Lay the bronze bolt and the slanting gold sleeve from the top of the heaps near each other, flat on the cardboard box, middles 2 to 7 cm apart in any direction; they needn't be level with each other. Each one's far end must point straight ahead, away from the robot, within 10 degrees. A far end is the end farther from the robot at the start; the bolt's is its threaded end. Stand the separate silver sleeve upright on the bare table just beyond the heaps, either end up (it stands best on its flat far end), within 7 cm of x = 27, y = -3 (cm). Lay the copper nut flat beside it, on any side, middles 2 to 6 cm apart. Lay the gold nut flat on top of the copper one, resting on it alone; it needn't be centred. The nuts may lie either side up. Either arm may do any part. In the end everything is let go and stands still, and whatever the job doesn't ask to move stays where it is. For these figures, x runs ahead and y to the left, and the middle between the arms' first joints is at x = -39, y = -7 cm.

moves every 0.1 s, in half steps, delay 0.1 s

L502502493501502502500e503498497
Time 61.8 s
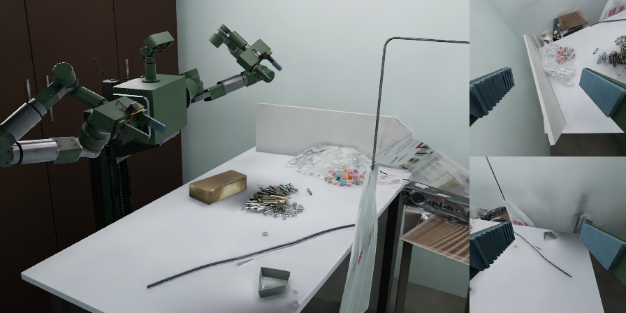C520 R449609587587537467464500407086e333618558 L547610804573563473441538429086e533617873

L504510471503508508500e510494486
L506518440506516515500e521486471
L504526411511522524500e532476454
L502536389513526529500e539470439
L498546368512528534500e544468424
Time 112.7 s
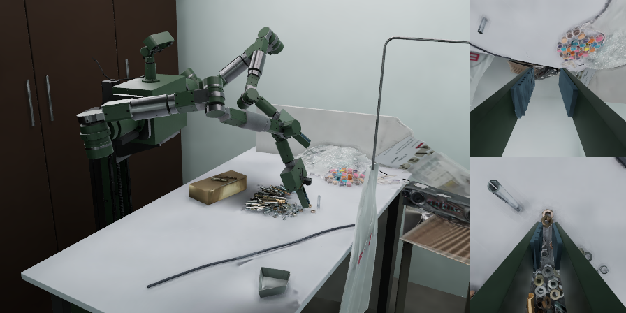C520 R569704669538591485465499406012e488600628 L575663722575564486518500598032e537568799

R511512494
R509510497
R508508497
R506508498e503518490
R502504499e502514489
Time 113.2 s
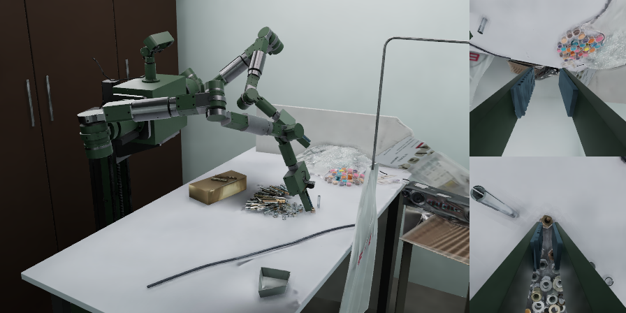C520 R571706668538591485465499406012e488603628 L575663722575564486518500598032e537568799

hold
hold
hold
R500500500500500500516
R500500500500500500516
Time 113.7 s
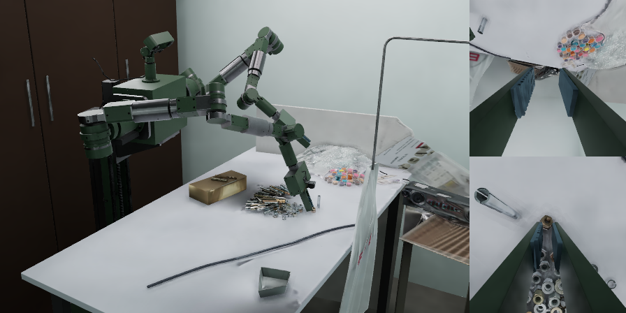C520 R572706669538591485466499406022e489605628 L575663722575564486518500598032e537568799

R500500500500500500506
hold
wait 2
R500482500
R500462500
R489446498
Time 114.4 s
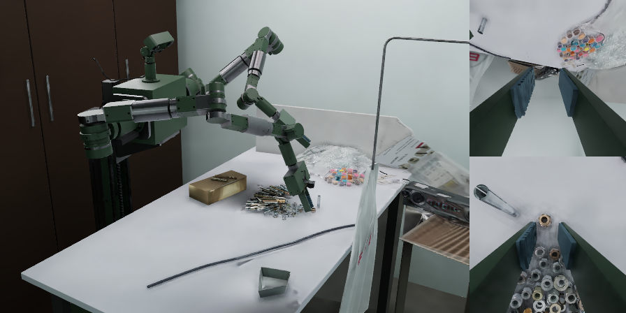C520 R571705669537592485466499406028e488603627 L575663722575564486518500598032e537568799

R476440494
R464444490
R457452488
R462462489
R469470490e485472471
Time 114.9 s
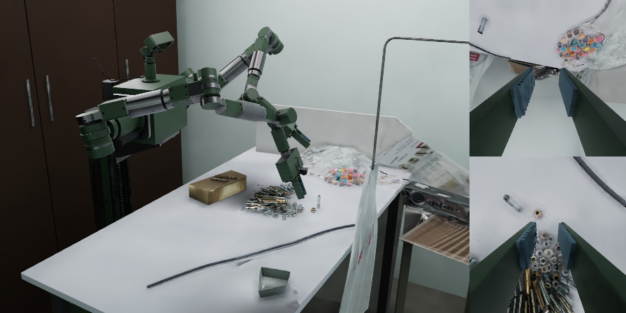C520 R563692667537592485466499406028e484592622 L575663722575564486518500598032e537568799

R478480493e490486478
R488486496
R495492498
hold
hold
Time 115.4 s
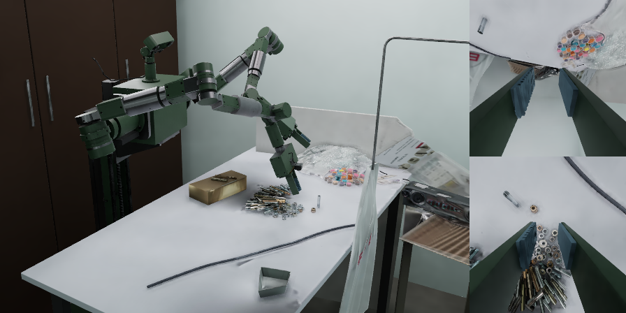C520 R559688665538592485466499406028e482588618 L575663722575564486518500598032e537568799

hold
hold
hold
hold
hold
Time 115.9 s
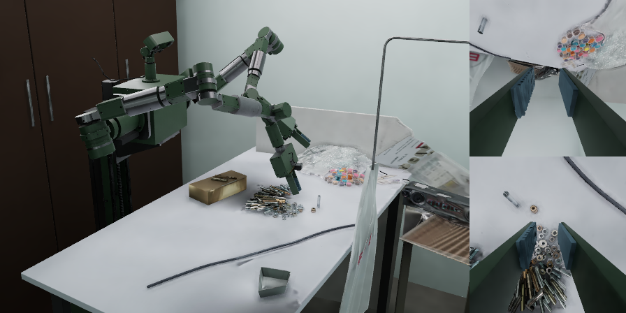C520 R559688665538592485466499406028e482588618 L575663722575564486518500598032e537568799

hold
hold
hold
hold
hold
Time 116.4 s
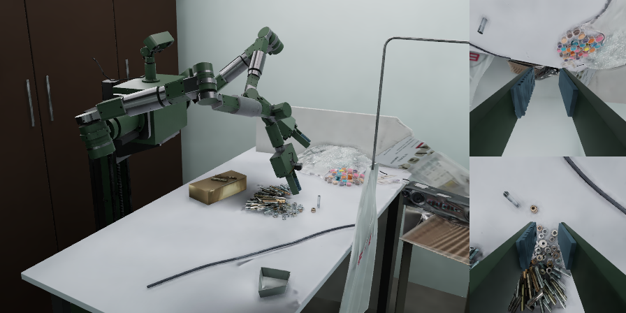C520 R559688665538591485466499406028e482588618 L575663722575564486518500598032e537568799

hold
hold
hold
hold
hold
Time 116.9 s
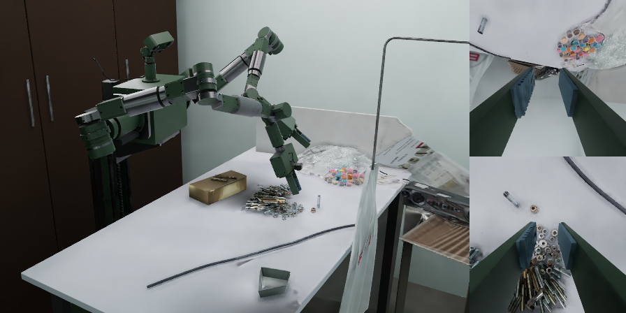C520 R559688665538591485466499406028e482587618 L575663722575564486518500598032e537568799

done
